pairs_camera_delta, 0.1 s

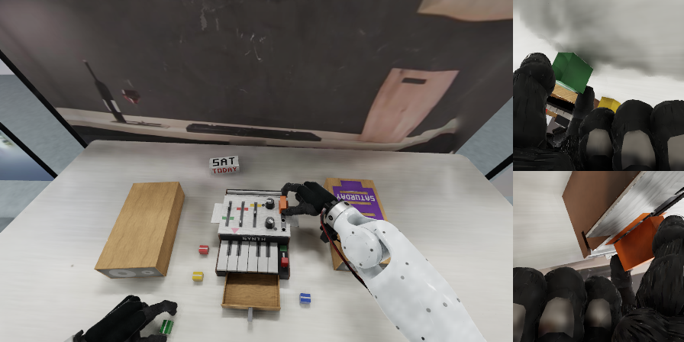R 85 97 613, -84 33 44, -6 74 -67, 39, tips -10 -116 186, -13 -171 185, -4 -125 121, 9 -128 111, 20 -126 100. L -207 355 488, 86 44 26, 17 -73 66, 37, tips -2 117 188, -5 170 186, 1 124 124, 13 124 111, 23 124 101. Camera 613, -1 -67 -74

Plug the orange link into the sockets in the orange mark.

R: position x=+0 y=+2 z=+2 rotation rx=-0.1 ry=+0.1 rz=-0.1 grip=+21 thumb thumb_x=-8 thumb_y=+7 thumb_z=+2 index index_x=-5 index_y=-7 index_z=+2 | L: position x=-1 y=-18 z=-19 rotation rx=+2.1 ry=+2.2 rz=+4.8 grip=+4 thumb thumb_x=+1 thumb_y=+1 thumb_z=+0 index index_x=+0 index_y=-1 index_z=+0
